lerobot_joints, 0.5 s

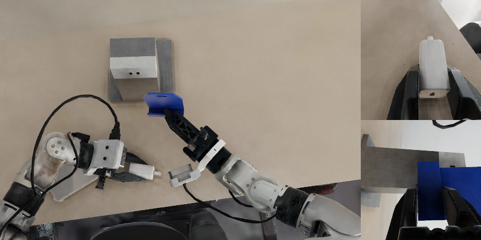R joints -31 -57 62 -19 -44 14 -26, 296 -27 115, 72 70 4, -10 4 99, 25. L joints -32 44 -37 7 -19 1 -72, 212 33 19, -21 -84 -50, -97 22 3, 23. Camera 81 -36 935, 24 -1 -97, -6 -100 0
{"right_j1.pos": -30.7, "right_j2.pos": -57.3, "right_j3.pos": 62.3, "right_j4.pos": -18.7, "right_j5.pos": -43.9, "right_j6.pos": 14.1, "right_j7.pos": -26.0, "right_grip.pos": 31, "left_j1.pos": -31.7, "left_j2.pos": 43.6, "left_j3.pos": -37.0, "left_j4.pos": 6.9, "left_j5.pos": -18.6, "left_j6.pos": 0.9, "left_j7.pos": -71.6, "left_grip.pos": 29}

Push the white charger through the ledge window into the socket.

{"right_j1.pos": -30.7, "right_j2.pos": -57.3, "right_j3.pos": 62.3, "right_j4.pos": -18.7, "right_j5.pos": -43.9, "right_j6.pos": 14.1, "right_j7.pos": -26.0, "right_grip.pos": 0, "left_j1.pos": -23.4, "left_j2.pos": 51.8, "left_j3.pos": -26.0, "left_j4.pos": -7.3, "left_j5.pos": -35.0, "left_j6.pos": 10.8, "left_j7.pos": -69.5, "left_grip.pos": 0}
